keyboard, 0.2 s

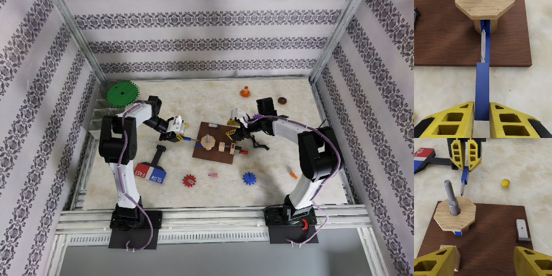R 88 835 527, -88 45 14, 14 -2 99, 46. L -125 897 521, 70 71 -10, -19 4 -98, 10. Camera 957, -1 87 50, 100 1 0

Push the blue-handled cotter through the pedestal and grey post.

R> d18 f7 s23 k1 e1 l2 L> d8 s3 e1 x10
